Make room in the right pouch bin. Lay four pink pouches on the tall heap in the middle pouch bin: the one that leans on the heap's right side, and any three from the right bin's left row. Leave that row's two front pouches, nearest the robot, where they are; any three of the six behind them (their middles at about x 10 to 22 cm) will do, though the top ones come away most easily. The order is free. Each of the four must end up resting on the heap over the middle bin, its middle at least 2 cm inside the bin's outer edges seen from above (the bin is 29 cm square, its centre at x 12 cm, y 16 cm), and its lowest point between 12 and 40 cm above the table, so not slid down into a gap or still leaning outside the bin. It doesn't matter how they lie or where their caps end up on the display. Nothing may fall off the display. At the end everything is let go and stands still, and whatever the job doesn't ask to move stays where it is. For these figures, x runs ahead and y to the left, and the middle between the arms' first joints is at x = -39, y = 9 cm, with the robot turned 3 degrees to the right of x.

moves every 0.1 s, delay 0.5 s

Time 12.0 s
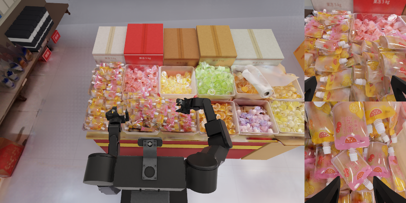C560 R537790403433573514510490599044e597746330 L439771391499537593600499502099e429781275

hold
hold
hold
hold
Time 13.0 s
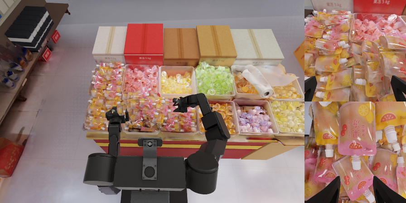C560 R533792404434574507502493600044e594741338 L439771391499537593600499502099e429781275

R485517495499499498500
R481518494
R479517495e491502505
R481517494e492501505
R486514493
R486507499
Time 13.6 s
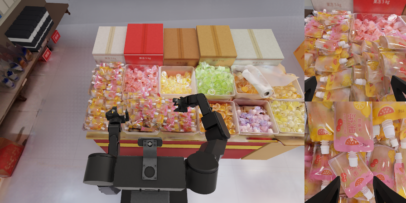C560 R534795405437577508504492600044e594741338 L439771391499537593600499502099e429781275

R485506498
R483506499
R484507500
R485507501
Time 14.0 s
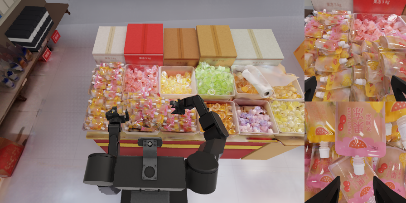C560 R530800404437578507504494600044e592741339 L439771391499537593600499502099e429781275

R487503501
R489500501
R490500500
R490500500
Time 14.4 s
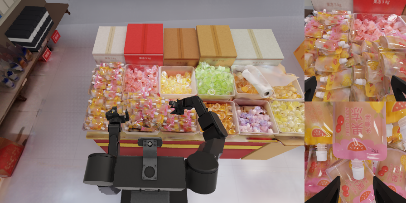C560 R528803404437577507503494600044e591741340 L439771391499537593600499502099e429781275

R491500499
R495500500
hold
hold
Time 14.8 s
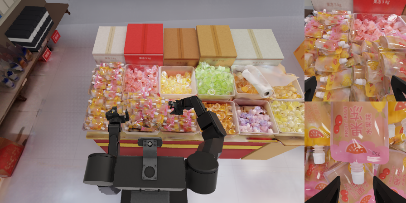C560 R527803404437577507503494600044e589742341 L439771391499537593600499502099e429781275

hold
R499500499500500499460
R500500500500500499460
R500499501501501500471
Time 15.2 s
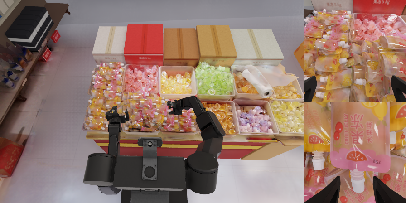C560 R525803404436577506503494600044e588742341 L439771391499537593600499502099e429781275

R499499500500500501485
R499499499500500501485
R500500499500500501485
R505493500
